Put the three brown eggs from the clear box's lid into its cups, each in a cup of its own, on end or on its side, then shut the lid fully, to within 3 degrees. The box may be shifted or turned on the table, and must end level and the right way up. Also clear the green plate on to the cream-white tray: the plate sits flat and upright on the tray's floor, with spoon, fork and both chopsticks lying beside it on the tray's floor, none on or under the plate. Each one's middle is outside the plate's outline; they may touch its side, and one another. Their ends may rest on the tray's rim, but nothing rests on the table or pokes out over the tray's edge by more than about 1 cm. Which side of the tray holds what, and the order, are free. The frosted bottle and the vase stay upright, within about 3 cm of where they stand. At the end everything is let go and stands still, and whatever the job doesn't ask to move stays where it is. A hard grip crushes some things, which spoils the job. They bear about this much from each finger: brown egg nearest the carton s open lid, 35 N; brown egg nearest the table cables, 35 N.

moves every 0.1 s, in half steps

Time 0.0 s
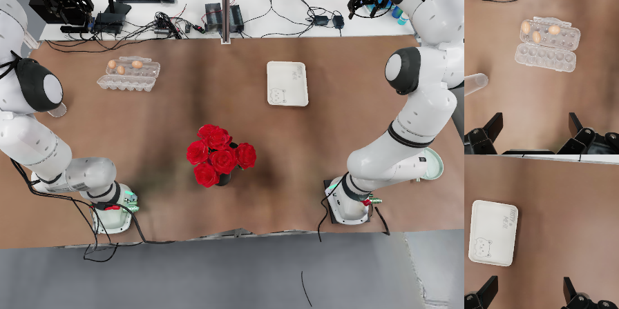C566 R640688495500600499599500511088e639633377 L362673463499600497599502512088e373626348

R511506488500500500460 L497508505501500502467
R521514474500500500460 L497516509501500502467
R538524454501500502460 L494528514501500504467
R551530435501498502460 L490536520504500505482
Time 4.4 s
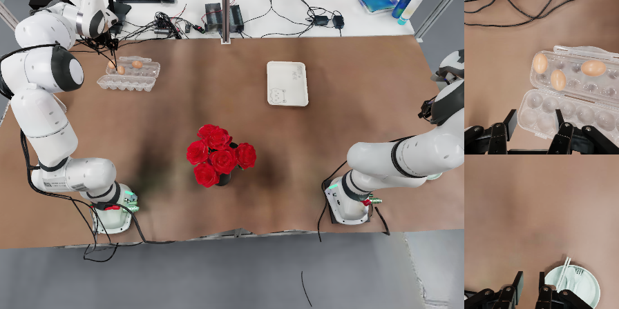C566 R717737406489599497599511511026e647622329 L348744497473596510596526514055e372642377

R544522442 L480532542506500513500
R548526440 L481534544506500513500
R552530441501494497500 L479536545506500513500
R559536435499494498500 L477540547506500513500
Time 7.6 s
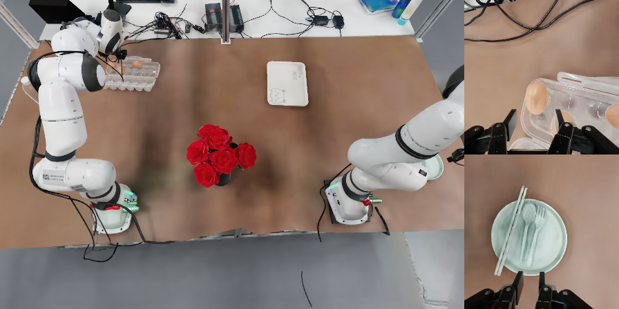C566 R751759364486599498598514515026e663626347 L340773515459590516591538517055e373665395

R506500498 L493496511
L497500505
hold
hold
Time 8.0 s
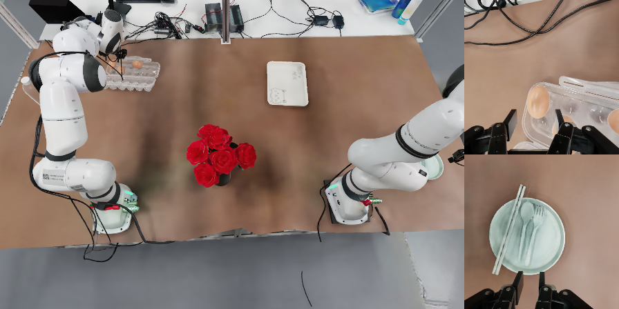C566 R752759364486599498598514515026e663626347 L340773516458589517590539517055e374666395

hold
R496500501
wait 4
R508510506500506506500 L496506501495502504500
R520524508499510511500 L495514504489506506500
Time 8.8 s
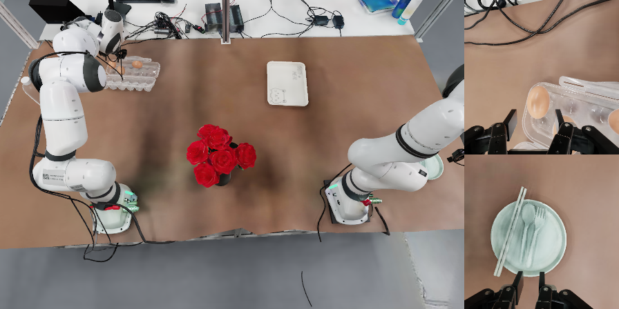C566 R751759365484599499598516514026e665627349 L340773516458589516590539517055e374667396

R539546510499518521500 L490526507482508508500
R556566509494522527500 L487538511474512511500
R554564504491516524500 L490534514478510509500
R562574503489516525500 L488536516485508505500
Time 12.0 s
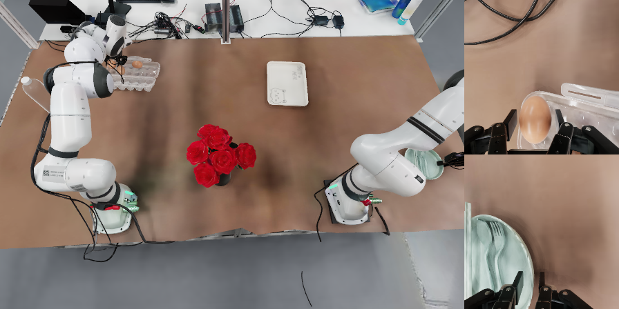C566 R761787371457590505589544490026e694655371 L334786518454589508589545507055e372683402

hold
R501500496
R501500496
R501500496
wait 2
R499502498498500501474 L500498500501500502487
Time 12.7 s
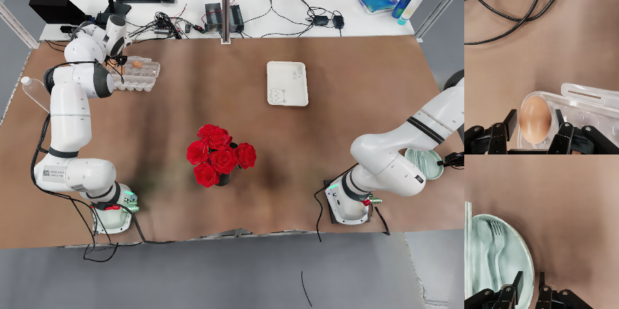C566 R761787370457590505589544490026e694655371 L334786518454589508589545507055e372683402

R499502498498500501474 L500498500501500502487
R500502500498500501474 L500498500501500502487
R500502500501500502491
hold
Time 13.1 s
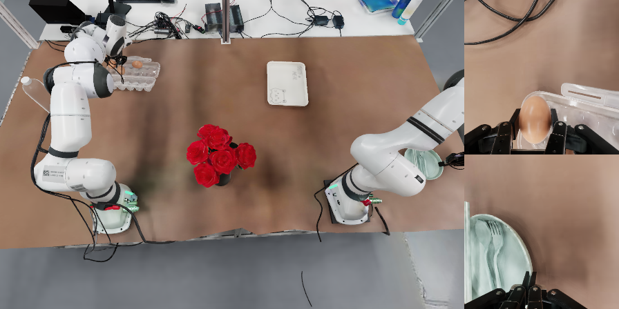C566 R761787370457590505589544490004e694655371 L334786518454589508589545507043e372683402

hold
hold
hold
hold
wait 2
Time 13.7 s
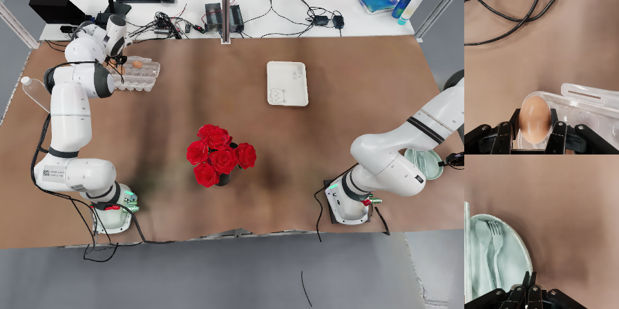C566 R761787370456590505589544490004e694655371 L334786518454588508589546506043e372682402

hold
hold
R504500501 L499492498
R504500501 L501482497
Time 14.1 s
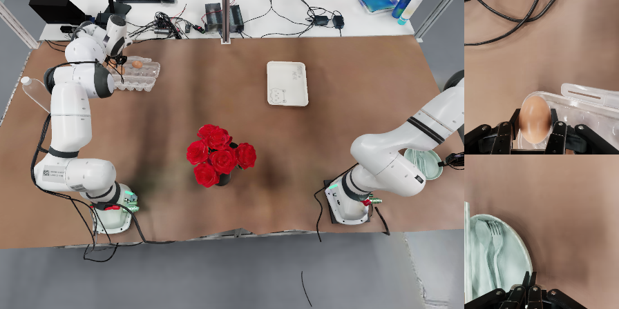C566 R761787370456590505589544490004e694655371 L334786518454588508589546506043e372682402

R505486503 L503464497
R505472503 L505446496
R499448504 L507428489
R491426505 L508418479
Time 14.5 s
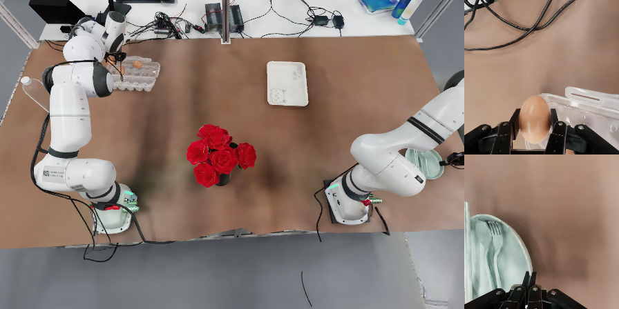C566 R762785370455589505589545491004e694654371 L334779520453588510588546508043e372679401

R466418519499506498496 L507422456496502493500
R444418535499514498496 L506430435491506486500
R440436534499514498496 L506452433491506484500
R421458540499514498496 L507466424491508480500
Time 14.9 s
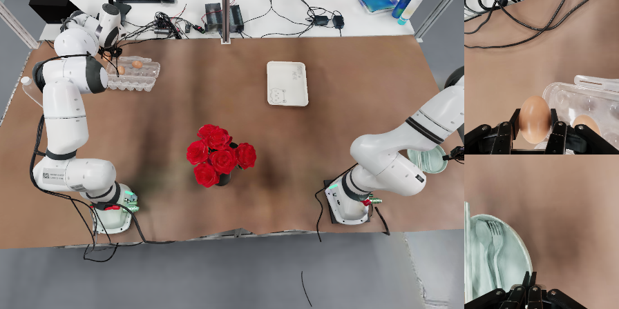C566 R758776374456589506588545487004e689648369 L333769515455589508589545506043e372670397

R409476542499516498496 L510476421493508477500
R402488547499520496496 L513482418492510475500
R423492533501516496496 L516486434493508479500
R420490538503516495496 L516486434496508480500
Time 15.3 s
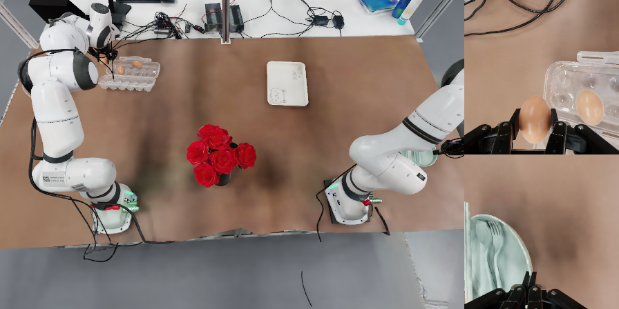C566 R748775380455589507587546481004e682643369 L332767507462592506592538503043e369661392

R419488543503520495496 L518488433496510482500
R412488552503524495496 L520490426498510480500
R424488545504520494496 L519490435498508482500
R420488551506520494496 L517490436499508484500
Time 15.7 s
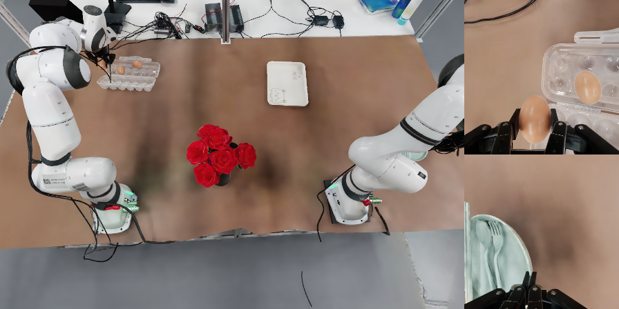C566 R738775386456589508586545475004e677638368 L332766499467594505594533501043e367654387

R416488552506522494496 L516490434497508484500
R407488557507526496496 L520492431497508484500
R421488549507522496496 L520492443500508485500
R417488550507522496496 L519490448500508485500
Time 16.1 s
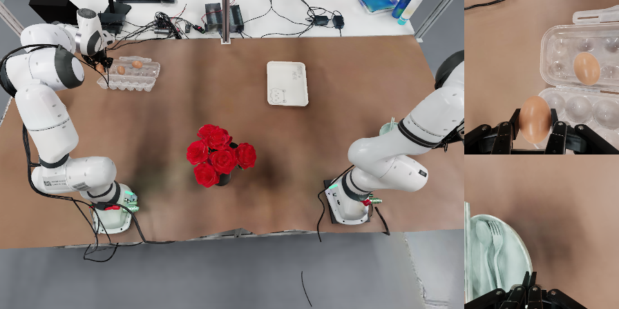C566 R728775392457590511584544469004e671634365 L332766492471596504596529499043e366649383

R416488552507524496496 L518490452500508485500
R408488559507526496496 L518490450500508485500
R421488549507522496496 L517492461500508487500
R417488550507522496496 L518492465501506489500
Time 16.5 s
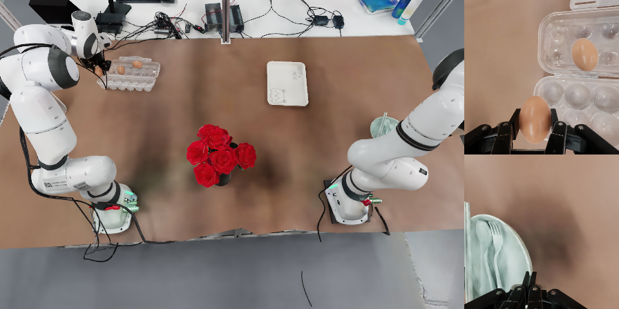C566 R719775399459590515582544462004e666631362 L332766486475597503597525497043e365646380

R414488553507524496496 L517490469501506491500
R407488557508526498496 L518490471501506491500
R420488547508520498496 L520490477501506491500
R418488545508520498496 L517490482501506491500
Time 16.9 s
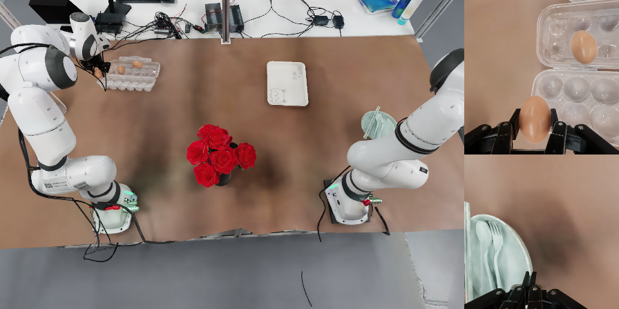C566 R708776406460590518579544456004e661628359 L332766483476597503597524497043e365645378

R416488546507524496496 L517490486502506493500
R410488552505526496496 L516490491502506493500
R421488540505522496496 L517492493502506493500
R419486541506522498496 L517492493502506493500
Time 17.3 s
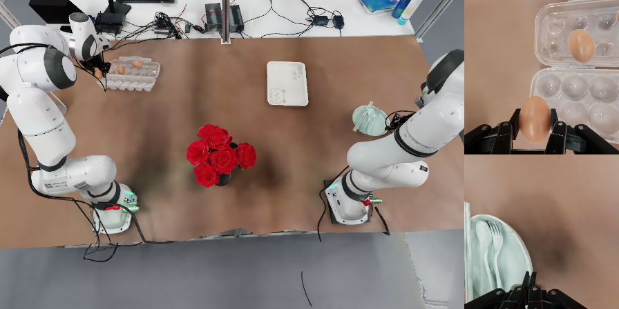C566 R698776414462590521575543450004e657626357 L333766483477597503597523496043e364644378

R417486543506524498496 L512492492503504495500
R410488546506526498496 L508492493
R425488535506520498496 L504494494
R421488534505520496496
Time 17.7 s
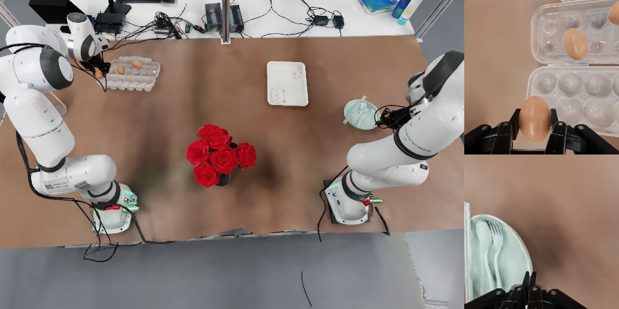C566 R688776421464590524571543445004e654625356 L334765482479598504598521495043e364642376

R421488536503522497496
R414488540503526497496 L499504503
R428488530504522499496 L499504504
R426490530504522499496 L499504504
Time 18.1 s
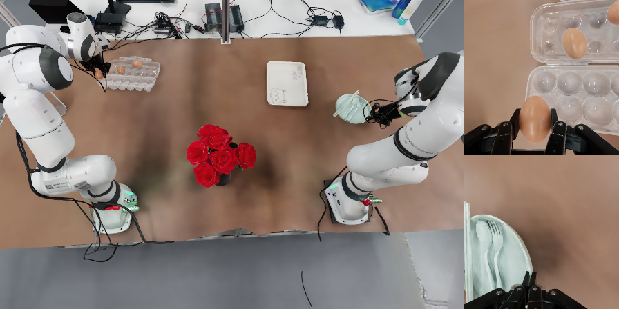C566 R678776428466590527567543440004e651625356 L334765482479598504598521495043e364642375

R426490530504522499496 L497504505
R419490535503524497496 L497504505
R432488524503520497496 L497504505
R430490523501522497496 L497504505
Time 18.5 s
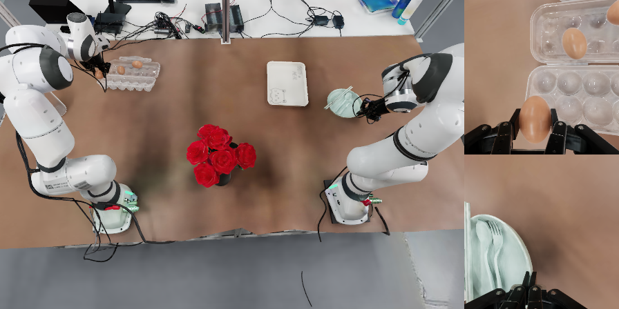C566 R667776435468590531562544435004e647625357 L334765482479598504598521495043e364642375

R430490525501524497496 L497504505
R425490528501526497496 L499504504
R441492519501520496496 L497504505
R440494522501520496496 L497502505
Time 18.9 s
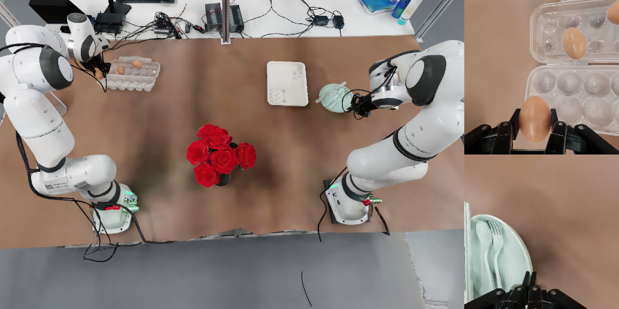C566 R656775441471589534557545431004e644625358 L334765482479598504598521494043e364642376

R440496528499522496496 L497502505
R434496536499526496496 L497500505
R448500529499522496496 L497498505
R447506532499520496496 L497498505
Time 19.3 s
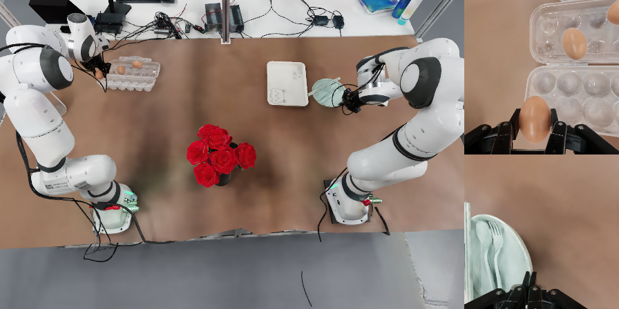C566 R645773447473589537551546427004e640625360 L334765482479598504598521494043e364642376

R445512532498522494496
R441514540496526495496
R453514530496522495496
R449514531496522495496
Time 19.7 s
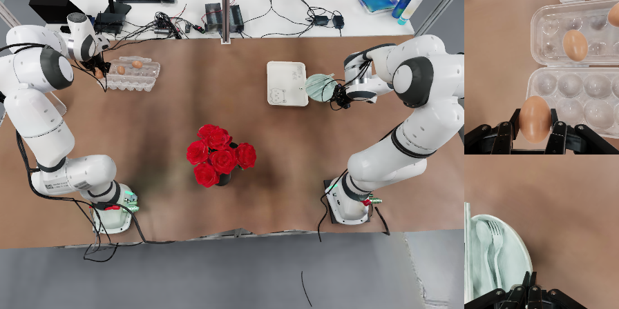C566 R635773454475589539545546424004e636626364 L334765482479598505598521495043e364643376

R450514533496522495496
R443512539496524495496
R455512531498522492496
R452512532498522492496
